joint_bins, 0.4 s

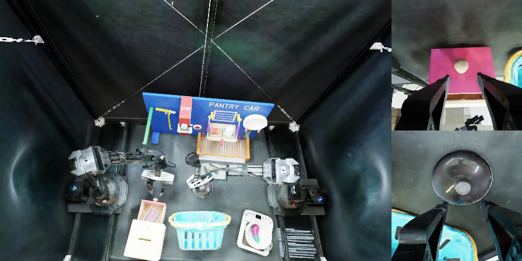R joints -7 24 -5 1 71 54, 44 -17 88, -1 -1 -100, 49 -87 0, 43. L joints 24 4 36 -30 73 -45, -9 210 90, -57 9 -82, -14 -99 0, 35. Camera -231 66 1244, 45 -4 -89, 1 -100 5

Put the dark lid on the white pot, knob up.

128 128 128 128 128 128 181 128 128 128 128 129 128 150
